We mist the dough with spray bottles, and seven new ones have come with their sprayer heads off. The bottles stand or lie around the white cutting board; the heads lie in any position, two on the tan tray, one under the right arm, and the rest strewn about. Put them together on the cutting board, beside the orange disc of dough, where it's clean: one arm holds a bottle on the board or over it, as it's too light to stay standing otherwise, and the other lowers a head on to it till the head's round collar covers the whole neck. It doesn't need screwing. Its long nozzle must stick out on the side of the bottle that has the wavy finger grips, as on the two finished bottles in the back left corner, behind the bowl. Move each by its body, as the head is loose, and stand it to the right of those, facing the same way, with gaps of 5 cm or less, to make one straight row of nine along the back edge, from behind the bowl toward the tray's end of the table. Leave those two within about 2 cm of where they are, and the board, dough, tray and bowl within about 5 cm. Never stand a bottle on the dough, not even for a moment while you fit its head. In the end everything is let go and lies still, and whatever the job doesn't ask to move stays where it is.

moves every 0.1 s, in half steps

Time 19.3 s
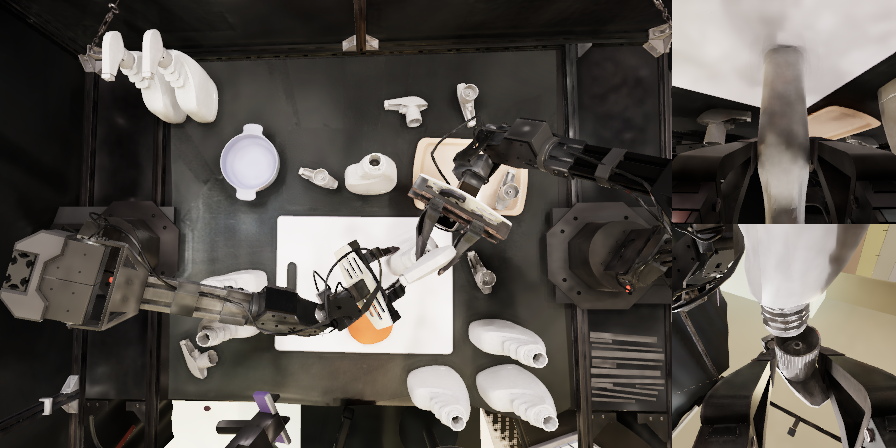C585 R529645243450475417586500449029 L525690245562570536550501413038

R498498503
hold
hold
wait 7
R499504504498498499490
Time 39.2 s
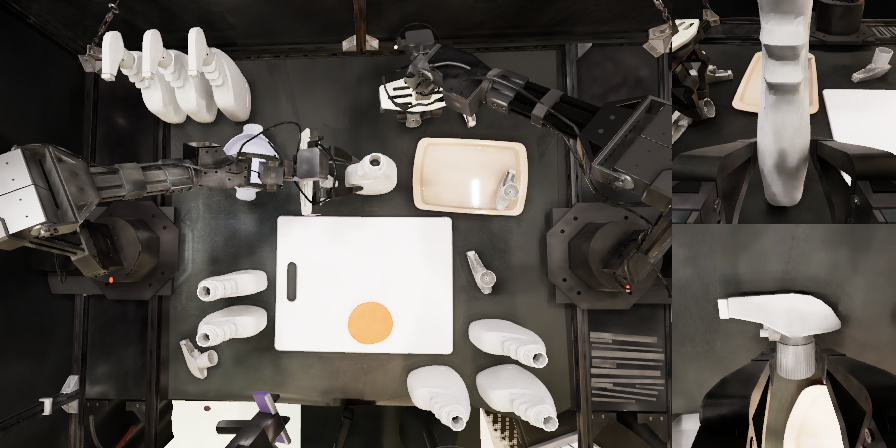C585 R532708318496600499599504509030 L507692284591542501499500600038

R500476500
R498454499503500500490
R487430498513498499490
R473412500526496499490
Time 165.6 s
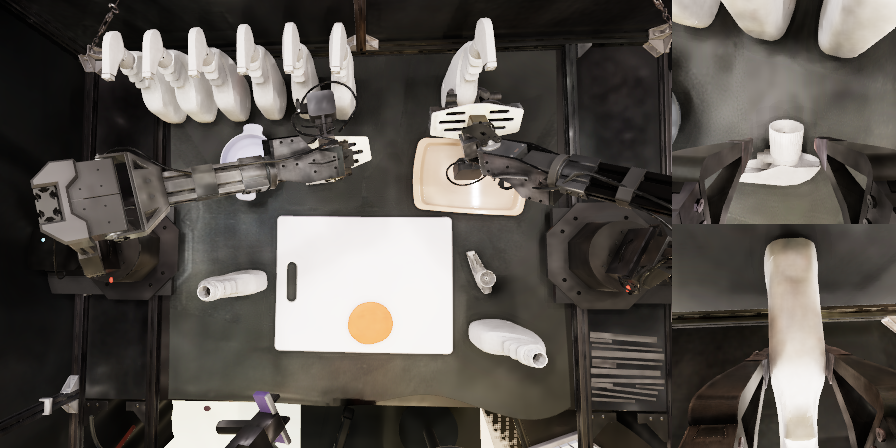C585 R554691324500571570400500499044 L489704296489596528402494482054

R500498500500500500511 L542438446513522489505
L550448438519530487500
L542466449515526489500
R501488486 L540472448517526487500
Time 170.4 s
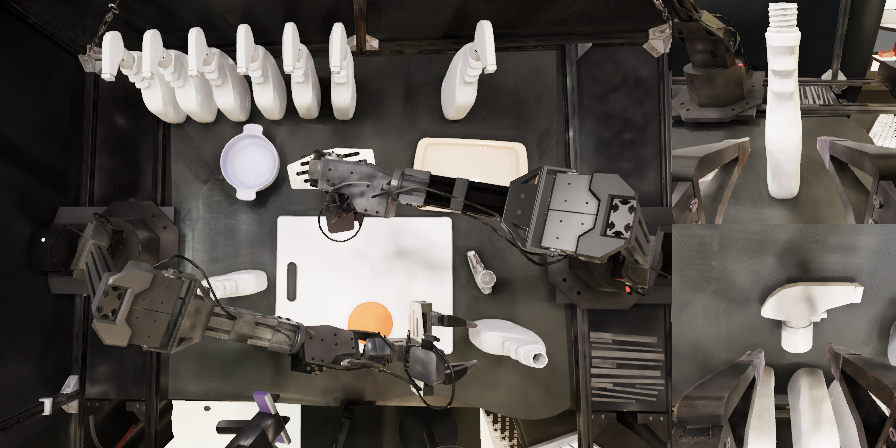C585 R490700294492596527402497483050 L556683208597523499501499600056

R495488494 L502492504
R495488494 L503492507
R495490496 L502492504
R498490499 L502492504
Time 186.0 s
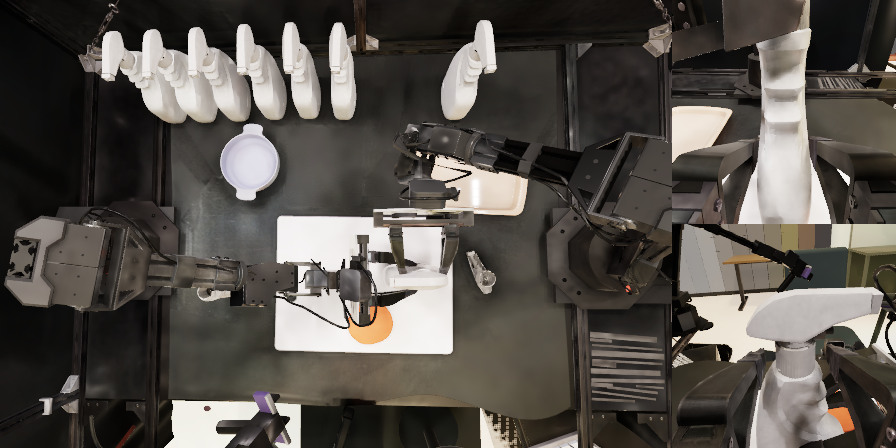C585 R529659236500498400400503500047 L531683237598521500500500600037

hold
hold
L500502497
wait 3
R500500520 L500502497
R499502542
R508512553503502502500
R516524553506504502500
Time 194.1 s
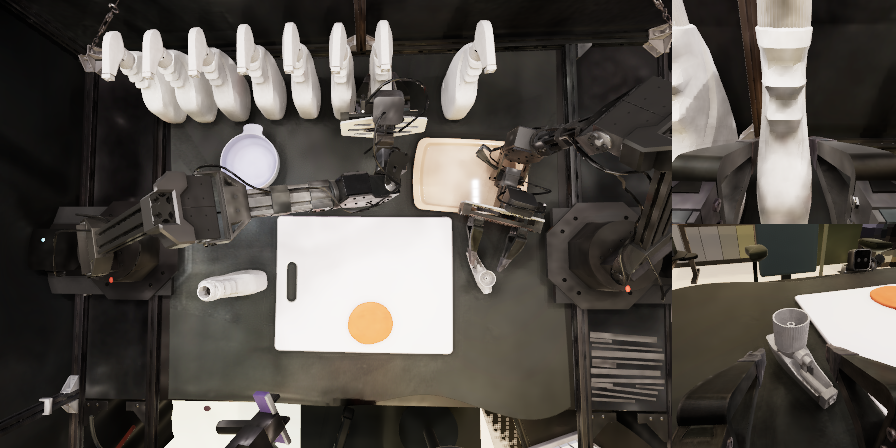C585 R564702240474508404403497526047 L516685331499521598400500499043

R490506449 L500500500500500500512
R491504454
R496502472 L498498479
R498502486 L501490458
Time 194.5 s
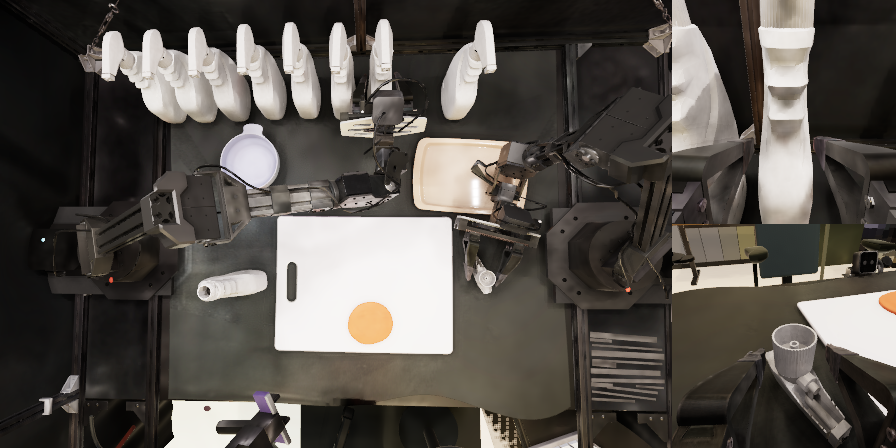C585 R563703233475508404403497525047 L515686331498521598400500498049

R500500493 L500486436
R502500494 L505480415
R504502495501498498494 L494462409498502503508
R504502495501498498494 L483452414498502506508
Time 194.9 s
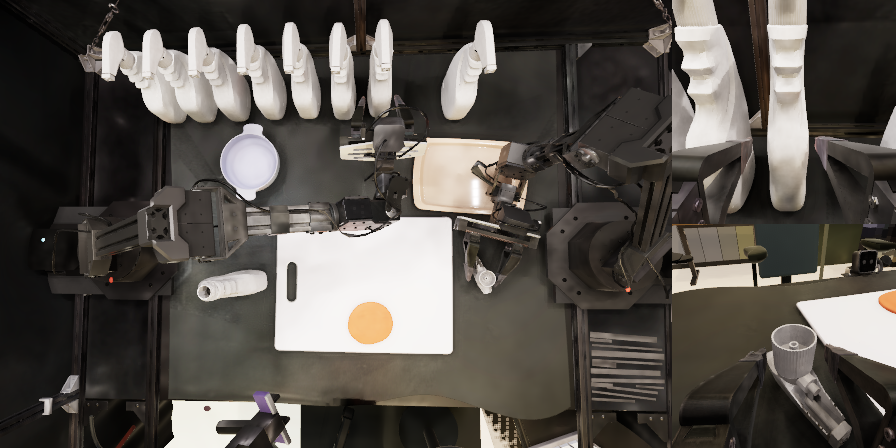C585 R563703233474509404403498525044 L515684319498521598400498498054

R502500497 L477452429498500506500
R501498498500500500460 L475454432497502508500
R501498498500500500460 L473456428496504509500
R500500500500500500471 L472450423497504508500
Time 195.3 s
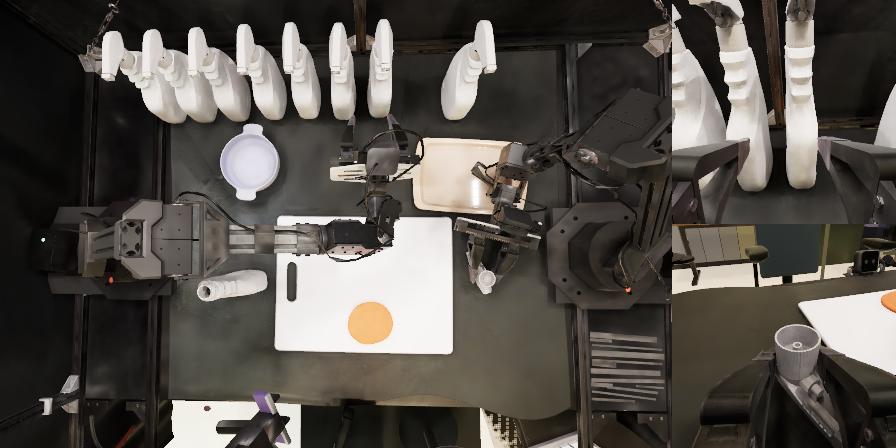C585 R563703233475508404403498525030 L510678308497523597400494499057

R500500500500500500471 L480462439498504506500
R500500500500500500471 L479464440498506506500
L474464437498506506500
L468456428496506505500
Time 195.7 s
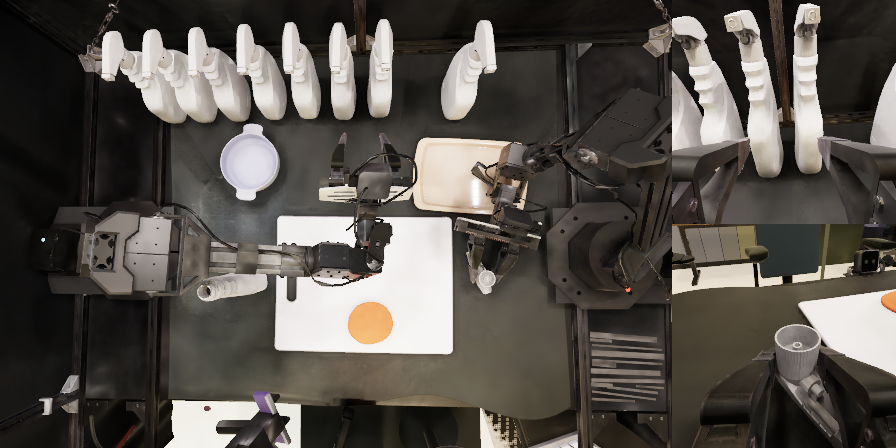C585 R563703233475508404403498525030 L507672298499523597400491501057

L480466439496506505500
L477470439496508505500
L470466436498508506500
L463462429498510506500
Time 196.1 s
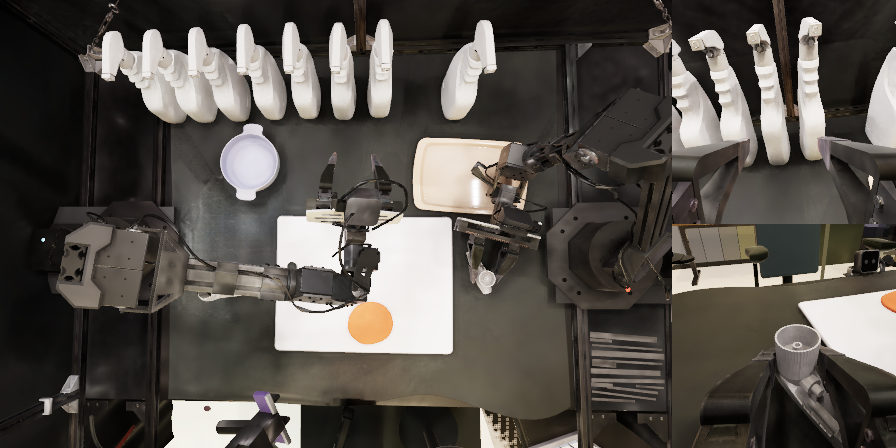C585 R563703233475508404403498525030 L503667288502525597401488505057

L473470441499508504500
R499488502 L473476441498510503500
R497476500 L465474440496510505500
R497466500 L459468431496512505500
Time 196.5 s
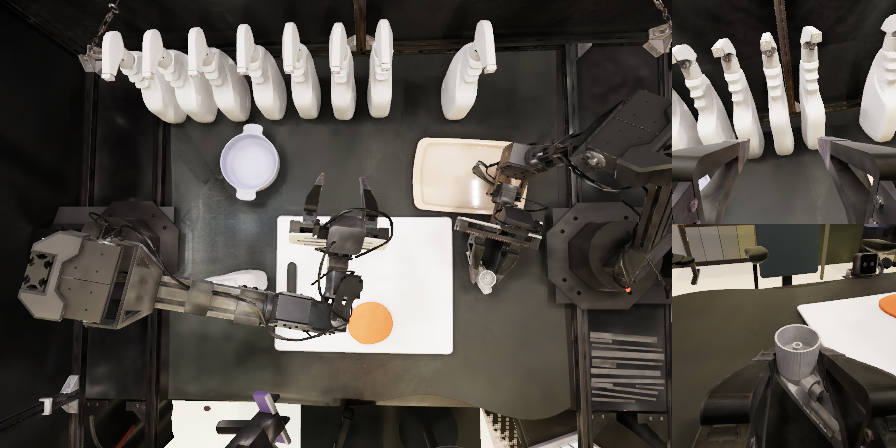C585 R563701233475509404403498525030 L499663280506526596401488509057

R500474500 L471476442499510504500
R493480503494500491490 L467478444499512504500
R486480502490500483490 L458478442498512506500
R479480505490500480490 L452472433498516506500
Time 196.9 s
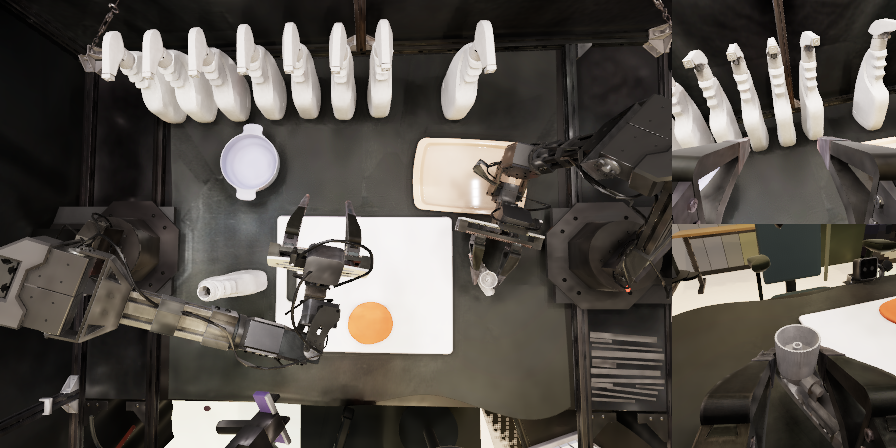C585 R562697232476507403403506525030 L492658268513527596402486517057

R481486506493500490490 L464482447498512506500
R480486508492500487490 L462484447499514504500
R477482508491500481490 L452484448499514504500
R471480509490500480490 L445480436498518503500
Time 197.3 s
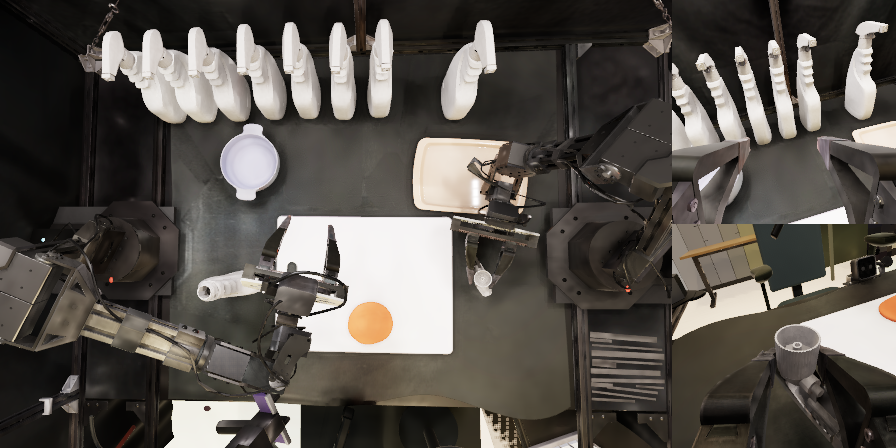C585 R560694233476504403404517524030 L487655261519528594404486523057

R477486508492500487490 L460486449498514503500
R478484506492500487490 L456488456498514503500
R477482508491500481490 L446490456499516504500
R474480508491502479490 L438488443499522504500
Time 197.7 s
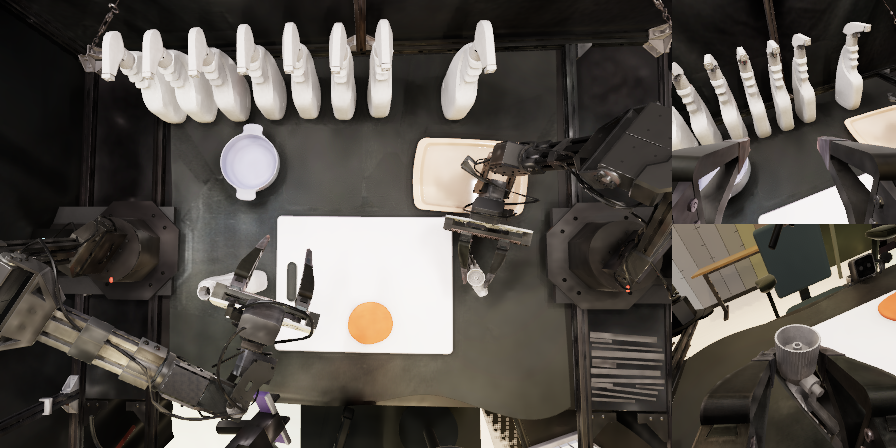C585 R556691233477501403408532522030 L478651251529529591407486534057

R477486508494502488490 L454494454499518504500
R477484508494502488490 L451498459498518503500
R474482508493500483490 L441500462498520503500
R473480507491500479490 L431498452499526502500
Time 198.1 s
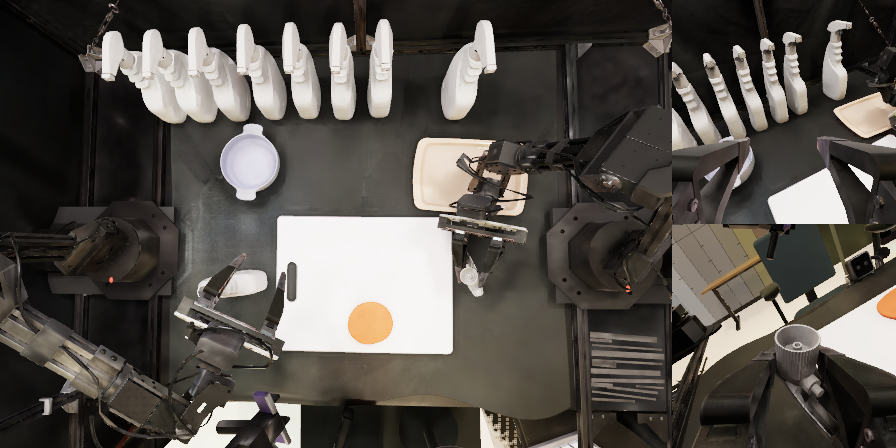C585 R553689234477499403413545521030 L469649243539531586412487545057

R478484506494500488490 L449500461500520503500
R477484508494502488490 L446504468500522503500
R474482508491502481490 L437510471499526502500
R471480509491502479490 L431510465497530500500
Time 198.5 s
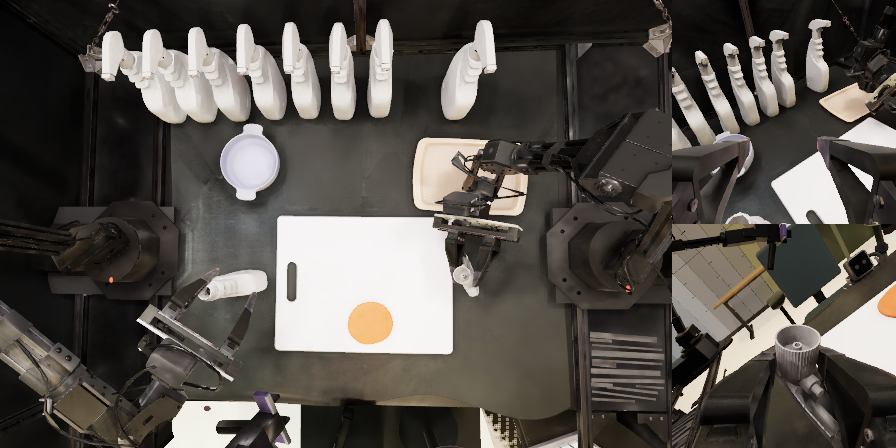C585 R550686234476497403420557518030 L459648237552533579419489558057

R469476509489502477490 L429516466499534502500
R463472510489502475490 L424522472499536502500
R469478509491502481490 L441520479500528503500
R467476508490502480490 L443528483499532502500
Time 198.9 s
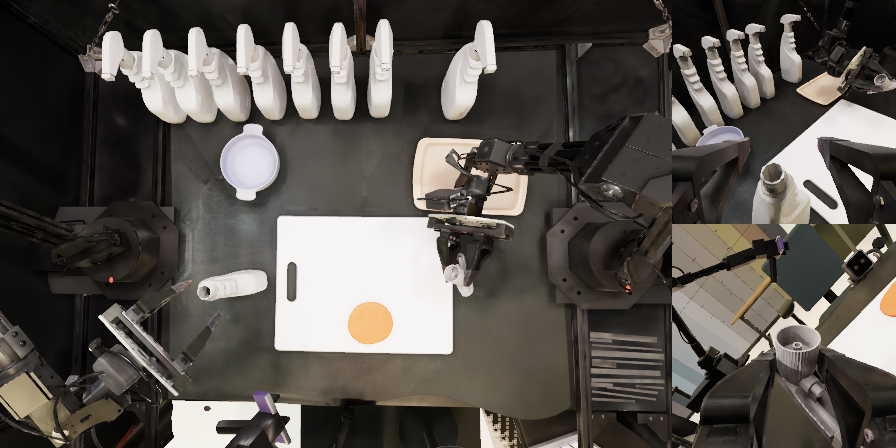C585 R546683235474494404431571514030 L448650232567535566432492573057

R463472510487502473490 L438538490499536502500
R460470508487502471490 L436548486496546502500
R460470508487502473490 L440554491498548503500
R463472507489502477490 L448562497498546503500
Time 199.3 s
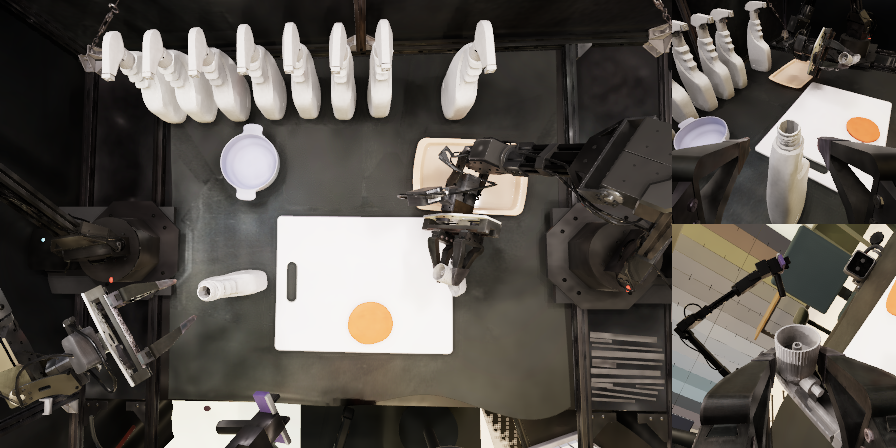C585 R542680235472491404447584507030 L438655231580537547451497587057

R464472509490502483490 L456564500500544503500
R474480508496502492490 L472548502503530502500
R478482506496502495490 L480544503504524501500
R478482506496502495490 L485546507504522501500
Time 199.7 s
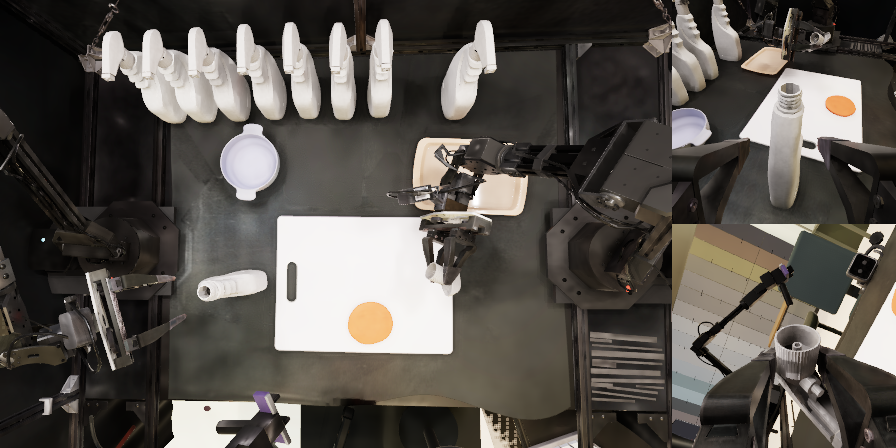C585 R538677235470489405458591502030 L432664230588539526471502596057

R478482506496502495490 L484546505506524502500
R481484506498502496490 L488538503506520502500
R481484506498502499490 L491532506506516502500
R480486508498502499490 L495530506507512500500
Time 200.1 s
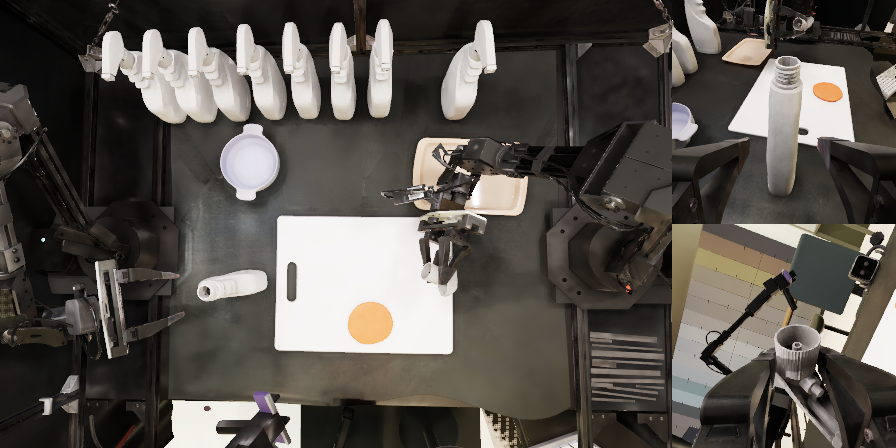C585 R536675236469488406463593500030 L430670231590541515482503598057

R481486506498502499490 L495526506507510500500
R484486505498500499490 L495524506507510500500
R484486505 L495524506507510500500
R484486505499502502490 L495524506508510499500
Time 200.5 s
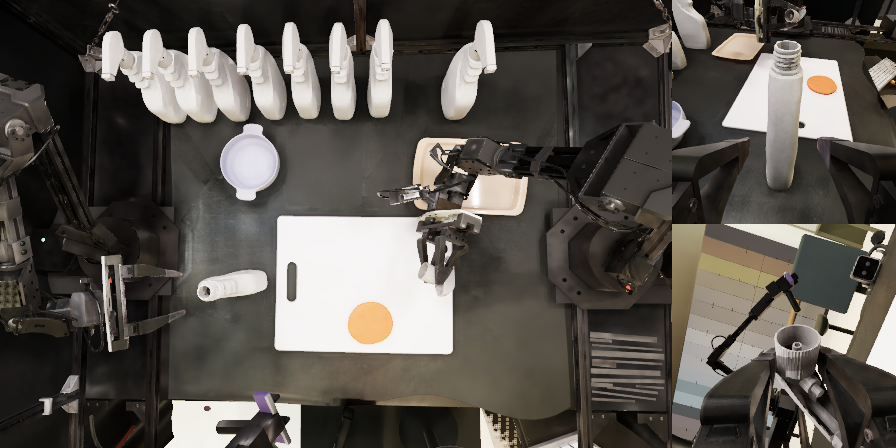C585 R534675236469487406467594498030 L430673231590542509488504599057

R485488507 L498518506508506499500
R488490506 L499512504508504499500
R489490505 L499508504508502499500
R491490506 L501506506510500497500
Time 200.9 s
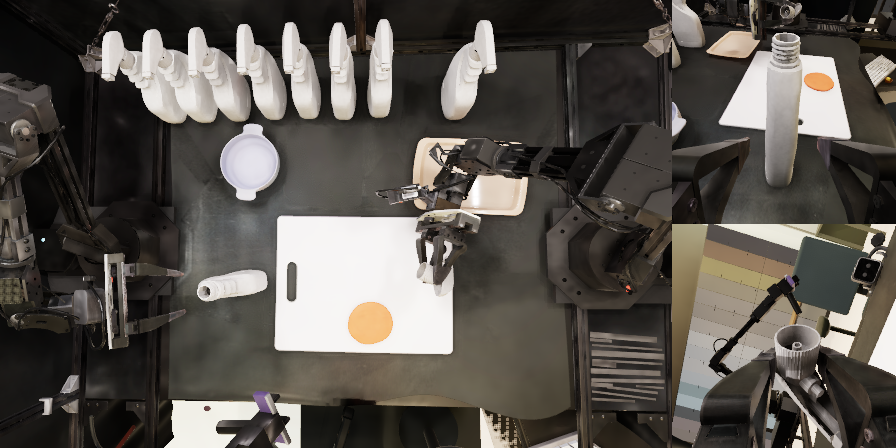C585 R534674236468487406468595497030 L429674231590542507490504599057

R491490506 L501506506510500497500
R494492505 L501506506510500497500
R496496502 L500504503508502499500
L499502502
